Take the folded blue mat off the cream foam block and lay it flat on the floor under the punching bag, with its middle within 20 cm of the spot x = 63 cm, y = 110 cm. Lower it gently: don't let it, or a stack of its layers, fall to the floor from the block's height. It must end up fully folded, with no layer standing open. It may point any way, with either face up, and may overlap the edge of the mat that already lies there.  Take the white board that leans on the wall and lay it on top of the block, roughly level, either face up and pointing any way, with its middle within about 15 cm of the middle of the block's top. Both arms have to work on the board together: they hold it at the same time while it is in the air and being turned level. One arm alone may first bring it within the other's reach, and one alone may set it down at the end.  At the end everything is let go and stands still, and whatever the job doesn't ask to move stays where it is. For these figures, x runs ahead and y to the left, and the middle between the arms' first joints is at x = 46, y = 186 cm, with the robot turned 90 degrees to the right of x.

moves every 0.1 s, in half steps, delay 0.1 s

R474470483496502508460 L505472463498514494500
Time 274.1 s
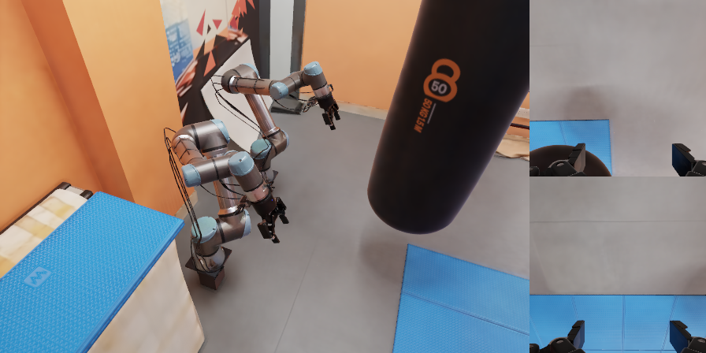C542 R516742440545587479539501592087 L590744608545587482540498592088

R445438465492506515460 L511444427495530489500
R419408448488508523460 L514416391493542483500
R403390438485510528490 L514398368492552480500
R391380433484512530460 L508388357490556476500
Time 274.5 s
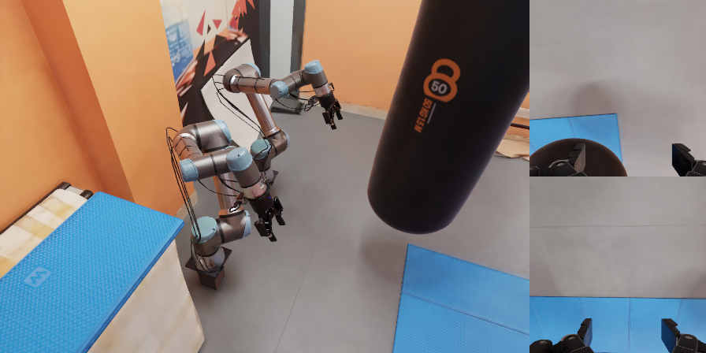C542 R510737437540588476541506591066 L591738601546585477549498587088

R415406449487508525460 L503412388492544481500
R413404449487510525460 L498410385492544480500
R409402449487510525460 L493406383491544478500
R399392443485510528463 L488396372490548476500
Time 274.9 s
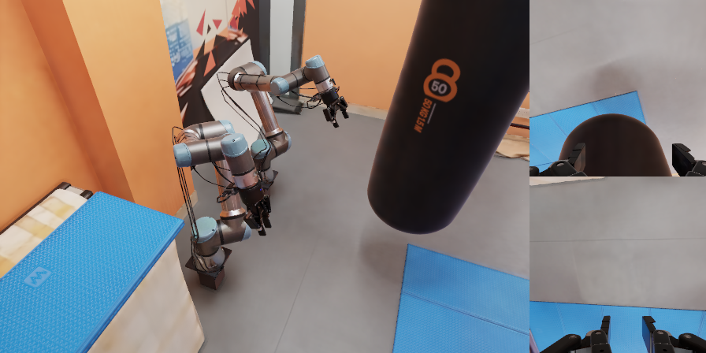C542 R499724430529591469543516589029 L592727586547580464565495576088

R389382440484510530478 L480388362490552474500
R382378438483512533490 L475382357489556472500
R410406453487508525493 L478408389491542478500
R407404456487510525500 L473406391491542478500
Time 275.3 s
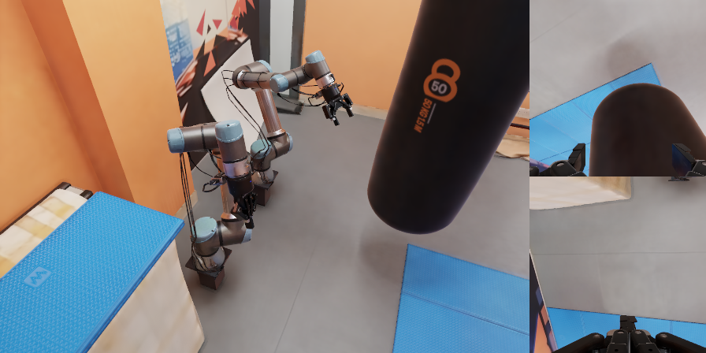C542 R486711423517591462545527585001 L590714571547574451579491561088

R404402454487510527500 L468404391490544476500
R393392452486510529500 L459394381489548472500
R383384446485512532500 L452384372487552471500
R377380446483512533500 L443378369486552469500
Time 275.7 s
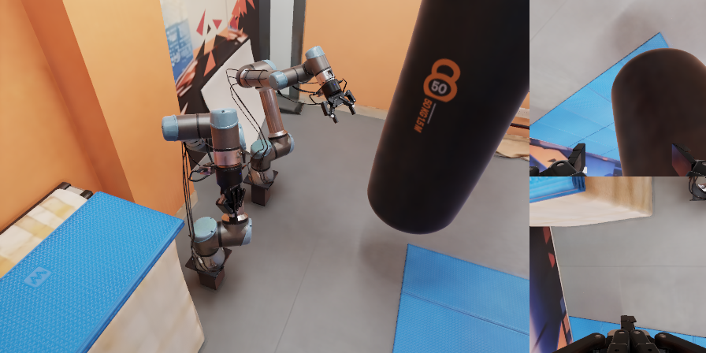C542 R475699417505590457544537582000 L586703557544567440587484546088

R403408459487510525500 L455406401488540474500
R402406459487510525500 L450404400488540474500
R398404460487510527500 L445402402487540473500
R388394457486510529500 L434392395486544469500
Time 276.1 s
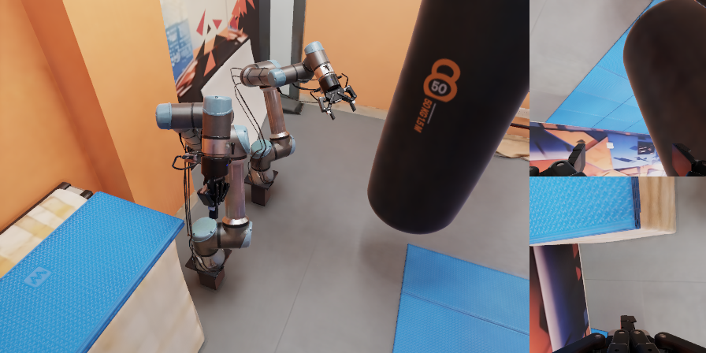C542 R462686412492587451543547577000 L580690544538559429592476530088

R377384454483510533500 L424384390484548467500
R371380454483512533500 L417378388482550464500
R399406464487510525500 L434406414485538473500
R413420470488508523500 L440418428488532476500
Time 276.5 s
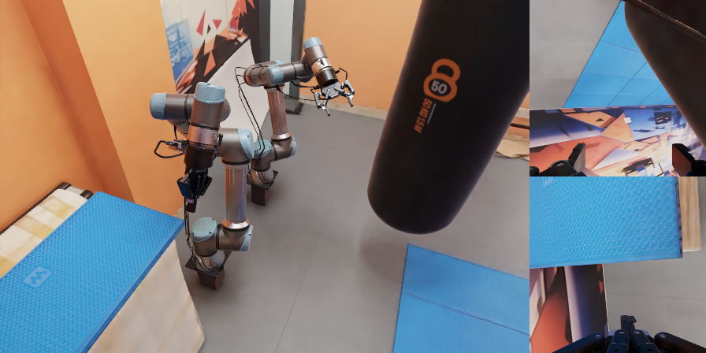C542 R448673406479582447540557572000 L572677531531549419593465514088

R426432477491506518500 L449432443490526480500
R447452483493504513500 L462450459493520485500
R465468488495504510500 L475466472495514489500
R479480494497502505500 L485480484496508495500
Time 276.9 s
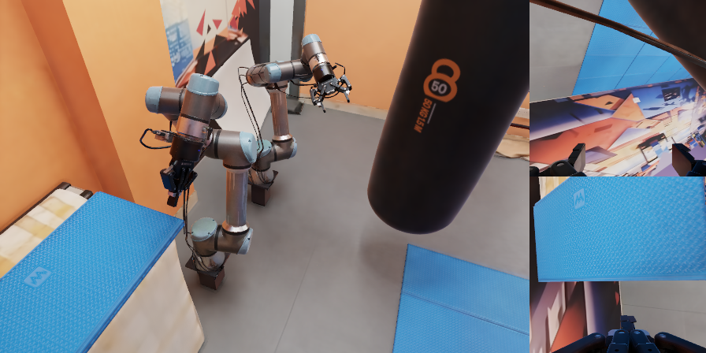C542 R439665403472578444537563568000 L566669523525543414590457505088

R491490497 L493490492
R495494497 L496494495
R497496499 L497496499
hold
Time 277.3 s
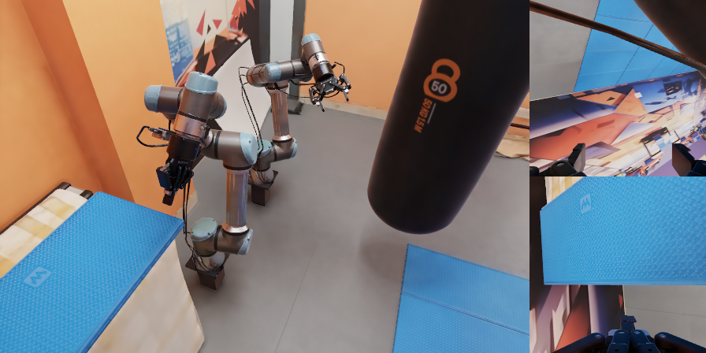C542 R437663403470577444536564568000 L564667522524542412590456503088

hold
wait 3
R496504493
R479512473
R453524441504498499500
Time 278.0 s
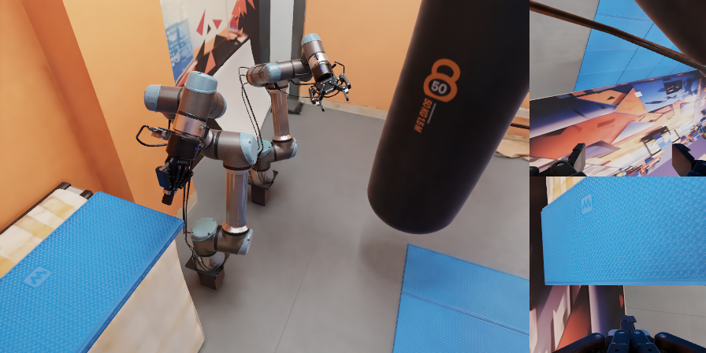C542 R437663402470577443536564568000 L564667522523542412590456503088

R415538407508498498500
R370552377509496495500
R320562359507496496500
R268572354505494494500
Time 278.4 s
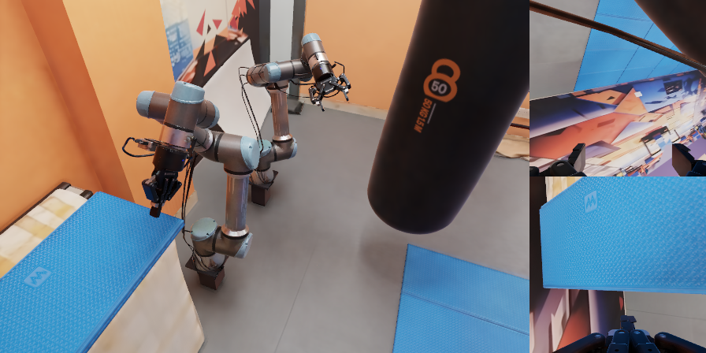C542 R428667393471578445536562569000 L564666522524542412590456503088

R306558388503496497500
R269562402499496498500
R233566422497496499500
R280552445
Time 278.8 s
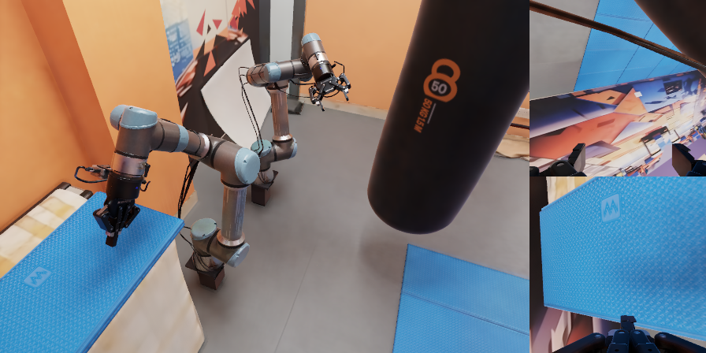C542 R403674377473580446536560571000 L564666522524542412590456503088

R240558463494496500500
R214560490490496503500
R268548501490496503500
R248550524489498505500
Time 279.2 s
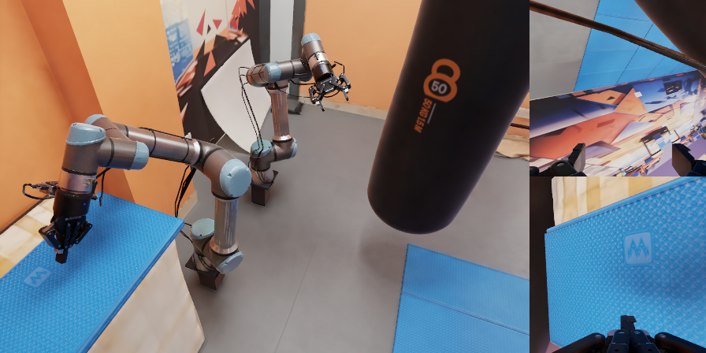C542 R372681372474579444535562570000 L564666522524542412590456503088

R247548547488498508500
R302538543489500505500
R306536556490500507500
R332532558490500507500
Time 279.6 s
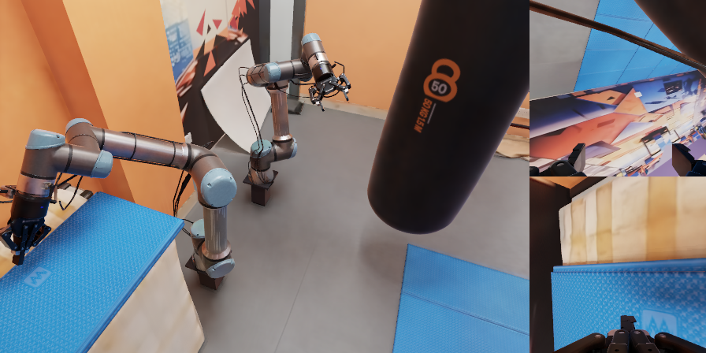C542 R343687375473575440533566568000 L564667522524542412590456503088

R363526553492500507500
R403518538495500506500
R441512525
R469508514
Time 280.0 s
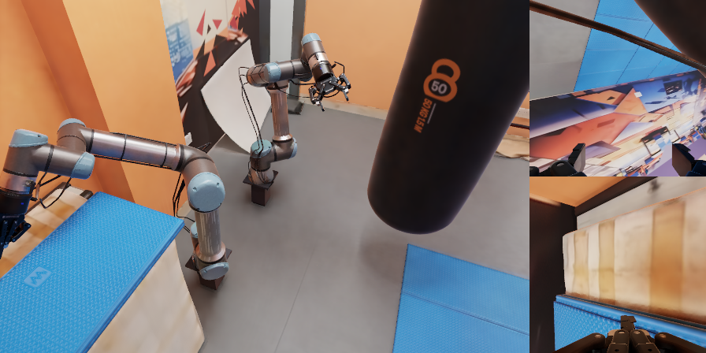C542 R326690381471572438531569565000 L564667522524542412590456503088

R485504507
R492502502
R496502501
hold
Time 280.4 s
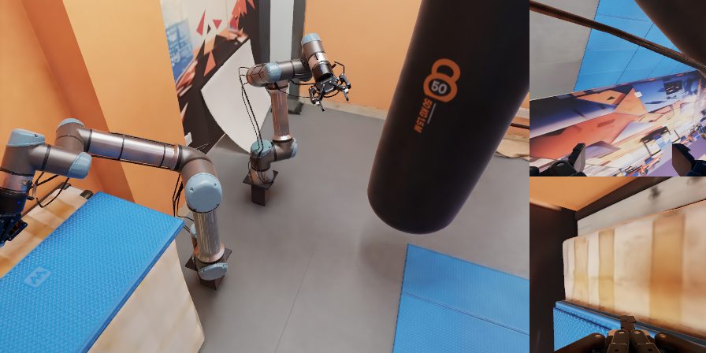C542 R324690383470572438531569565000 L564667522524542412590456503088

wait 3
R502512499
R502524499
R502534499
R504540499497500499500
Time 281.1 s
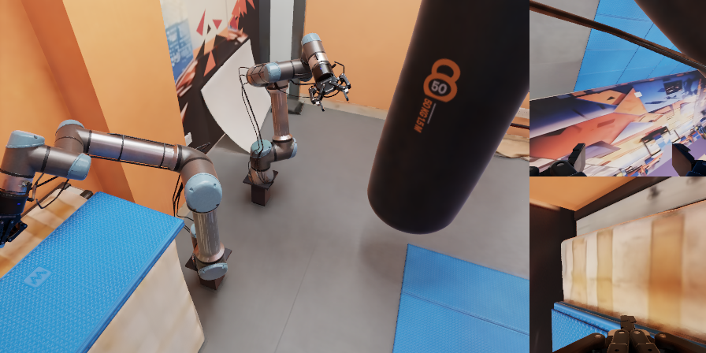C542 R323692383470572438531569565000 L564667522524542412590456503088

R504544499
R504546499
R504546499
R502544499
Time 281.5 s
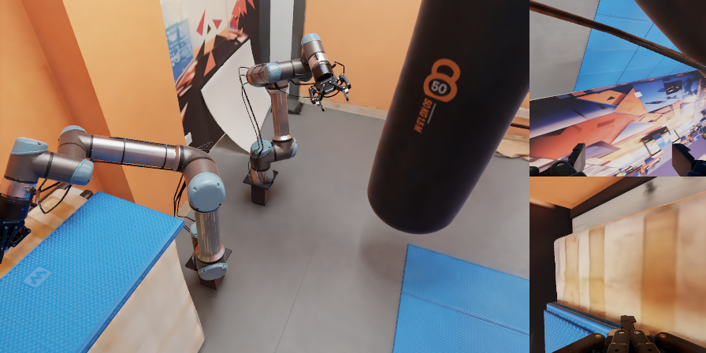C542 R323697382471572437531569565000 L564667522524542412590456503088

R511540501
R518538503
R518528503
R528518502
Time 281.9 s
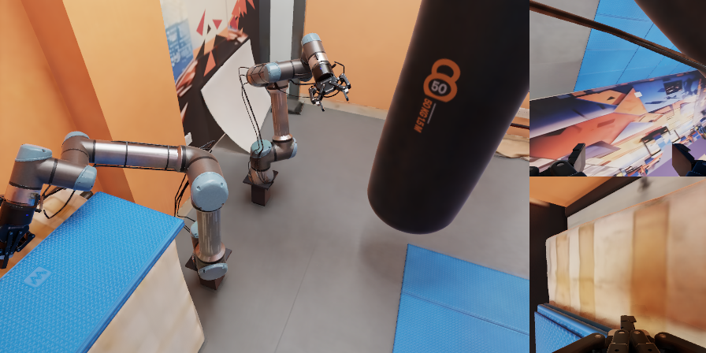C542 R324703382471572437531570565000 L564667522524542412590456503088

R535508504
R541502504
R545500505
R550498505
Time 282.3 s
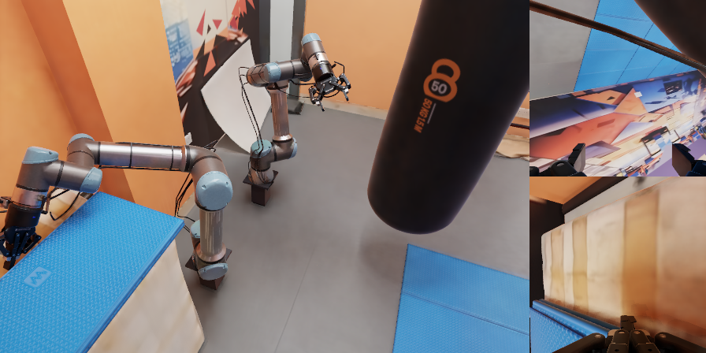C542 R328704383471572437531570565000 L564667522524542412590456503088

R552498505
R552498507
R546498507
R546498507
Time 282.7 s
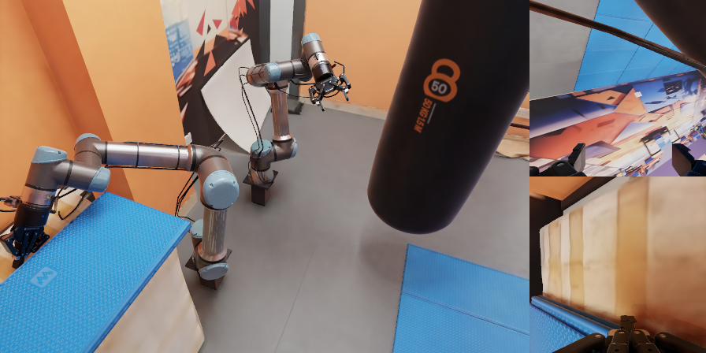C542 R333704383471572437531570565000 L564667522524542412590456503088

R548498506
R550498505
R552500505
R552500505
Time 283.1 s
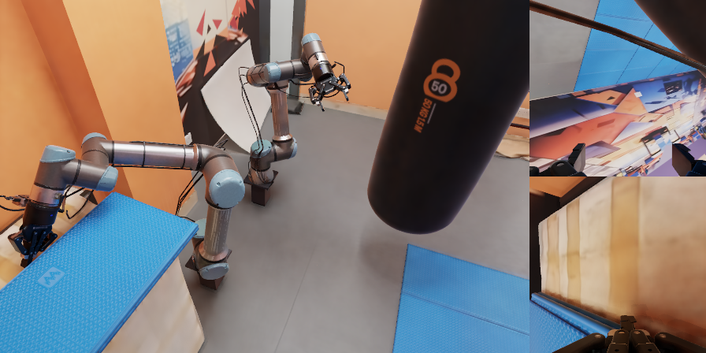C542 R339704384471572437531570565000 L564667522524542412590456503088

R552500505
R552498507
R546498507
R524478503
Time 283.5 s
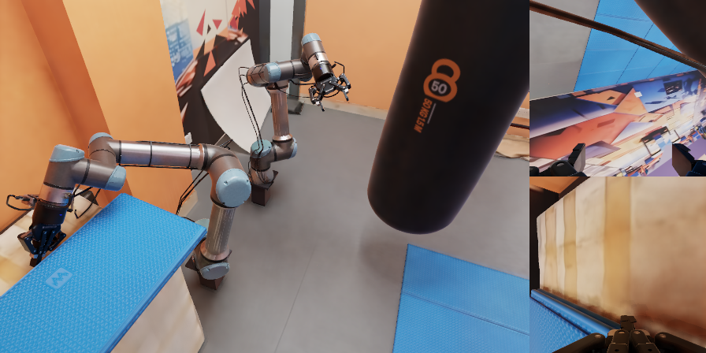C542 R344704385471572437531570565000 L564667522524542412590456503088

R503458501
R494420500
R492386500
R512362505
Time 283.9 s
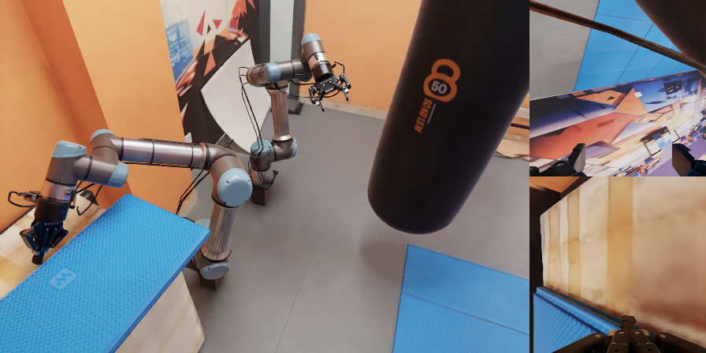C542 R346700385471572437531570565000 L564667522524542412590456503088

R534346508
R534380508
R529416506
R520452504
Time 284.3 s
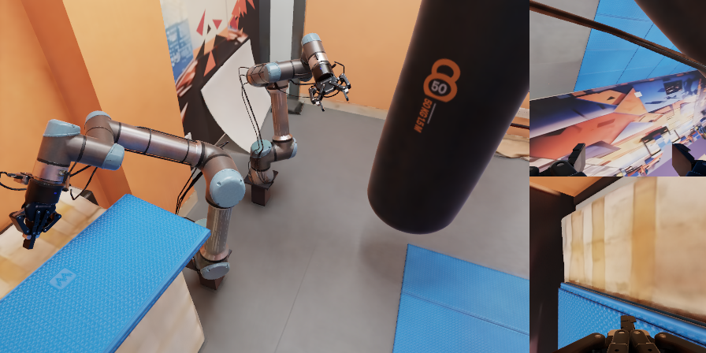C542 R348684386471572437531570565000 L564667522524542412590456503088

R511476501
R506488500
R504494501
R503496501
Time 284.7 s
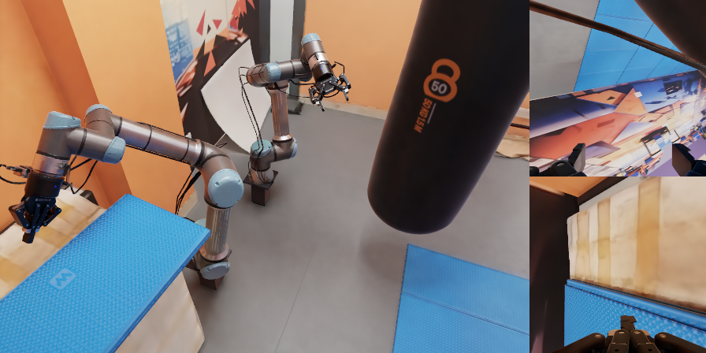C542 R350679386471572437531570565000 L564667522524542412590456503088

hold
hold
hold
hold
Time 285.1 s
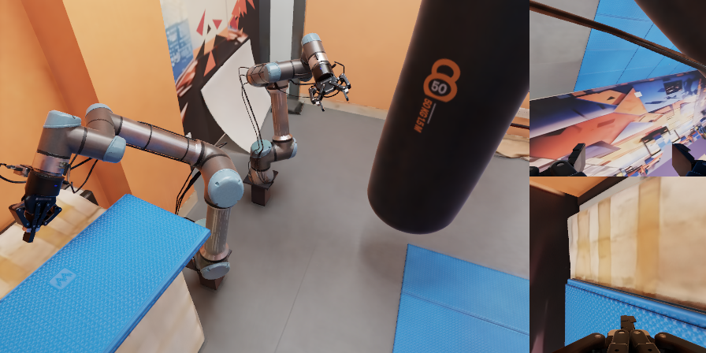C542 R350679386471572437531570565000 L564667522524542412590456503088

R503502497
R517500493503496501500
R540498486504492505500
R570496476507488508500
R602492471510482512500
R632490465513478515500
R661484465517474520500
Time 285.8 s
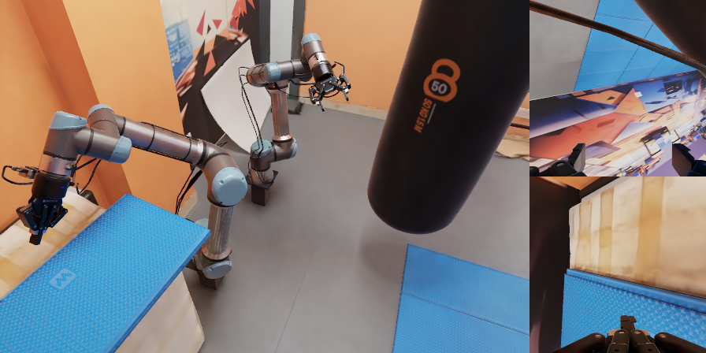C542 R357678383472573437526569568000 L564667522524542412590456503088

R685480470518470524500
R707476480519466528500
R727468495518462530500
R738462512517460535500
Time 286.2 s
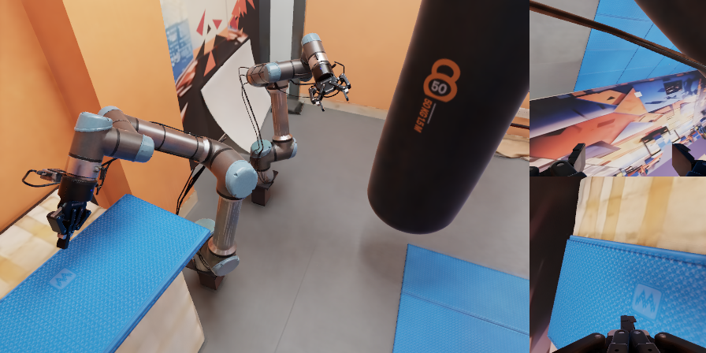C542 R379677379472575440511565575000 L564667522524542412590456503088

R745456533514458538500
R746450556511456541500
R742444580507454542500
R681454570504464532500
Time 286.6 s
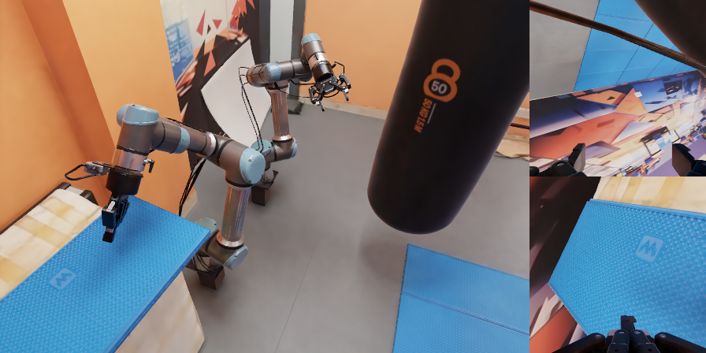C542 R408672382472574440488560579000 L564667522524542412590456503088

R671450587502464533500
R662444605498462534500
R664436629495460537500
R658428652490456541500
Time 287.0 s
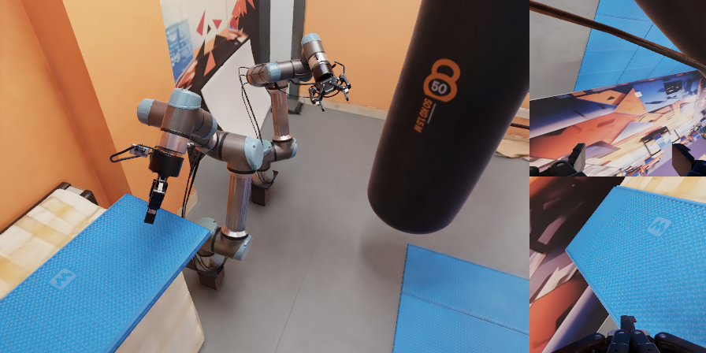C542 R431666392471571436467556576000 L564667522524542412590456503088

R640424668485456540500
R616420678483456539500
R590418682480456536500
R562420680477458532500
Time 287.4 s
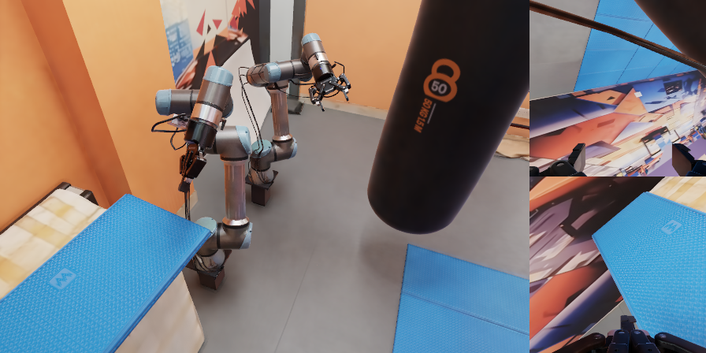C542 R449657411472563427445552566000 L564667522524542412590456503088

R535420675475458529500
R512422666474460525500
R493426653473464521500
R476430637474466517500
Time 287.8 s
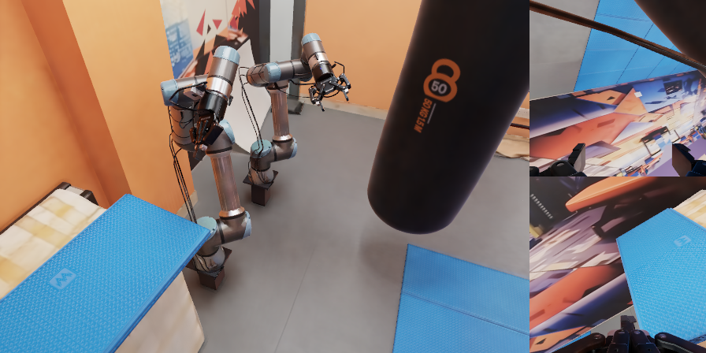C542 R455647432479552417428549549000 L564667522524542412590456503088

R462436621475468514500
R454442602476472510500
R449448587478474509500
R449456570481478506500
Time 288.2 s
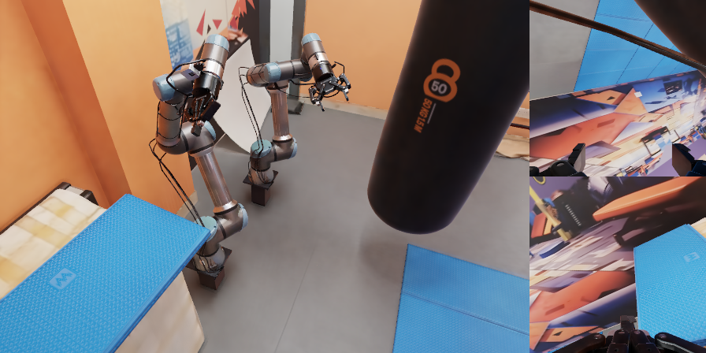C542 R451639447487542410419549534000 L564667522524542412590456503088

R452464555485482505500
R461472542488486502500
R469480528492490500500
R481486519494494500500
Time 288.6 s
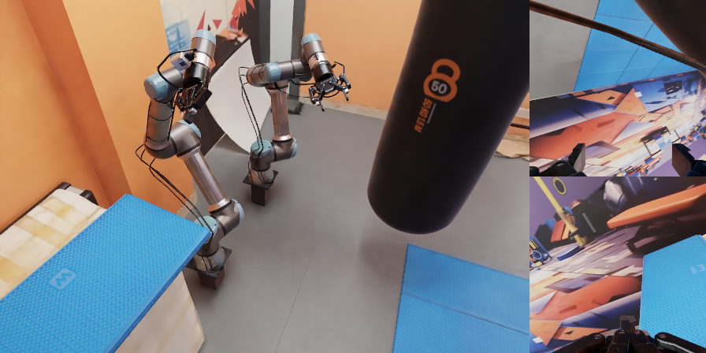C542 R446635454494535407416549524000 L564667522524542412590456503088

R488492510
R494496506
R497498503
hold
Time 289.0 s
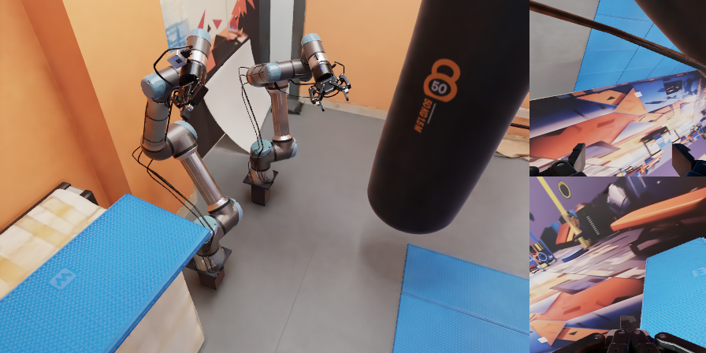C542 R444633456496533406416549521000 L564667522524542412590456503088

hold
hold
hold
hold
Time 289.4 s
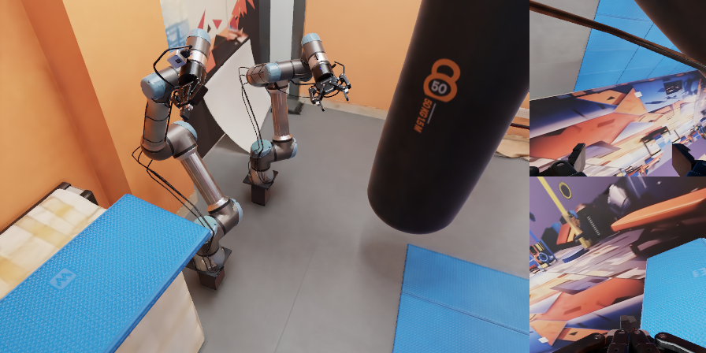C542 R444633456496533406416549521000 L564667522524542412590456503088

L495500485499504498500
L481496445497514490500
L458494383494530481500
L423492312489548470500
L381496246483566457500
L396498285485556465500
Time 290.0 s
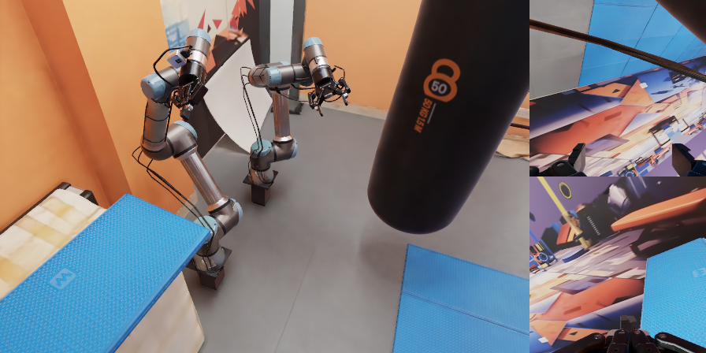C542 R444633456496533406416549521000 L560666510517539409586450494088

L358510251478568457500
L389510317483550465500
L343526278476564455500
L375522332479548467500
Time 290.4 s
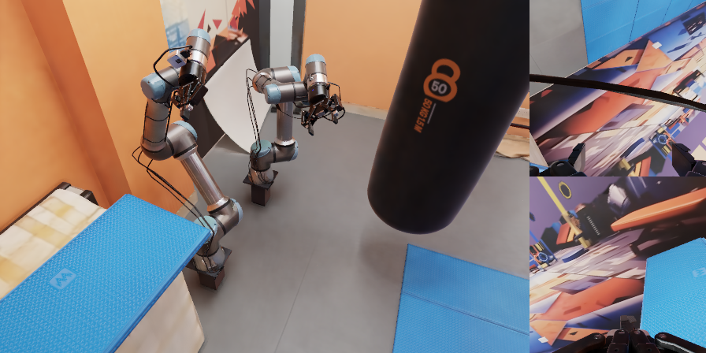C542 R444634456496533406416549521000 L546667482498531405573435478088

L320542292469562455500
L357536341477548465500
L299560311466562456500
L341550359472548465500
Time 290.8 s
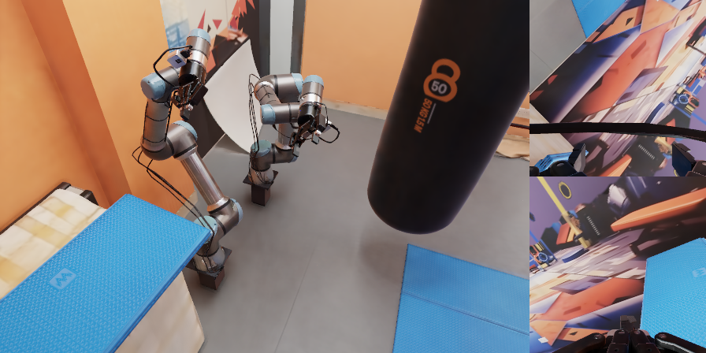C542 R444633456496533406416549521000 L527671459481523405555422470088

L284576337462560457500
L331562381469546468500
L281588367458556461500
L330570404467542468500
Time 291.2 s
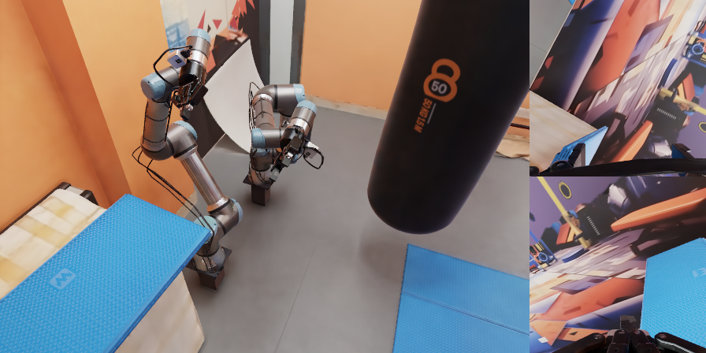C542 R444633456496533406416549521000 L505679440462515409535411471088

L289594400459550462500
L267612409452554460500
L309594431461544468500
L304602443460544471500
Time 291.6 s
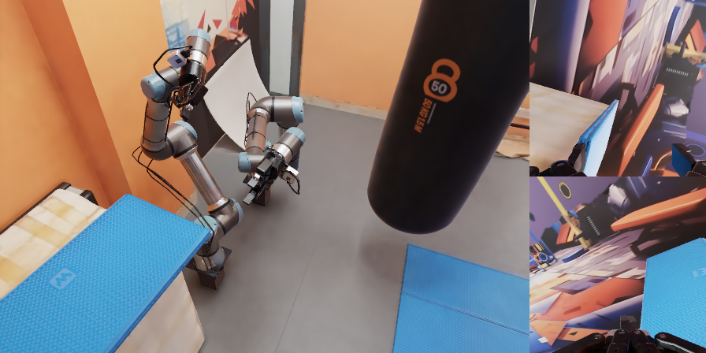C542 R444633456496533406416549521000 L481689428446507416516403481088

L326596460463538474500
L355582472469532480500
L398558481477522486500
L436536490485514492500
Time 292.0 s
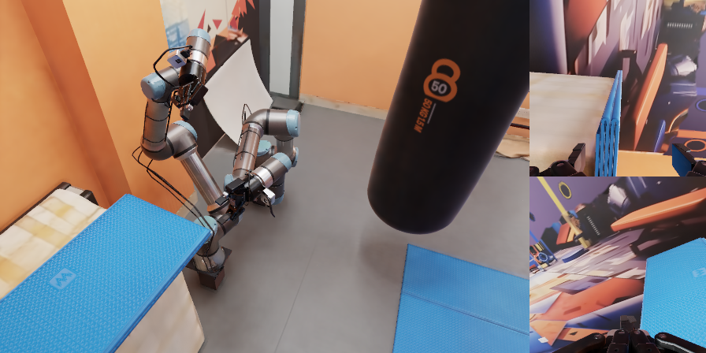C542 R444633456496533406416549521000 L460701422433502426503400495088

L465518496492508496500
L483508499
L492504500
L496502499
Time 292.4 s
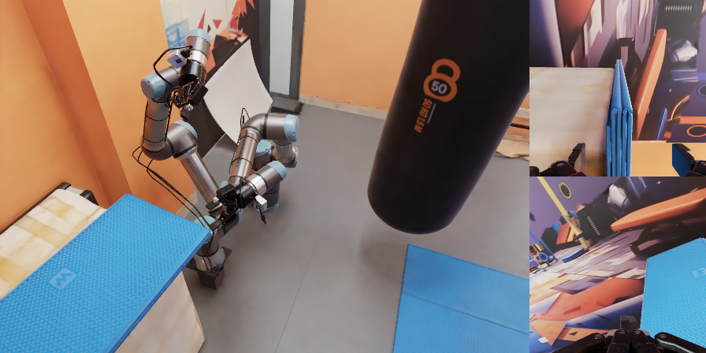C542 R444633456496533406416549521000 L455704421430500429500400499088

hold
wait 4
L483500480
L446500439
L407504403
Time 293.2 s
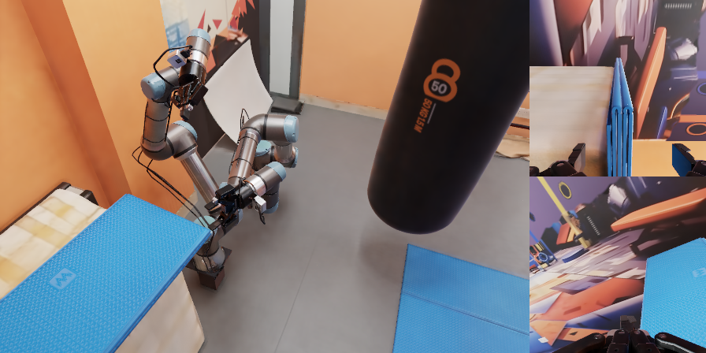C542 R444633456496533406416549521000 L453704421430500429500400500088

L398508395
L418508419
L444508448
L470506472
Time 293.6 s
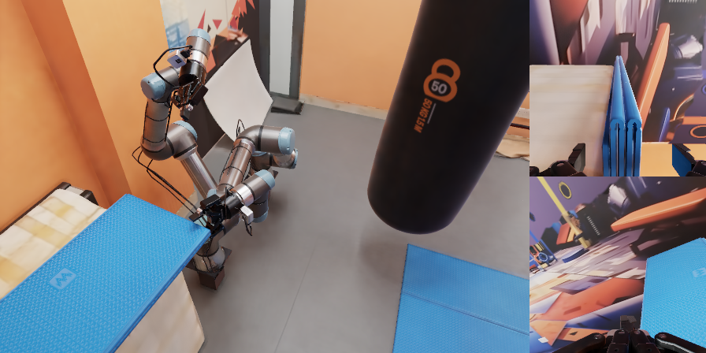C542 R444633456496533406416549521000 L443704410430500429500400500088

L485504486
L493502492
L497502497
hold
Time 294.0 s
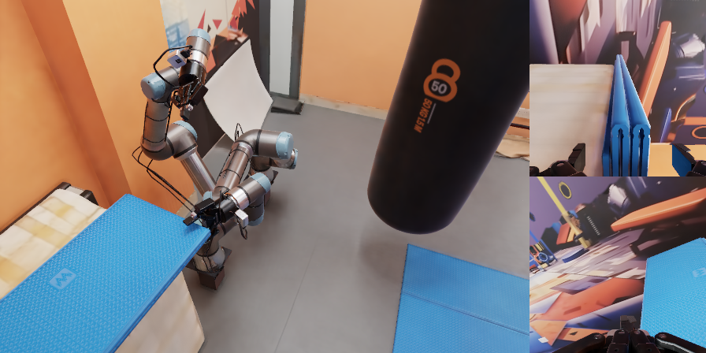C542 R444633456496533406416549521000 L440705407430500429500400500088

hold
hold
hold
L503500501500498500460
L503500501500498500460
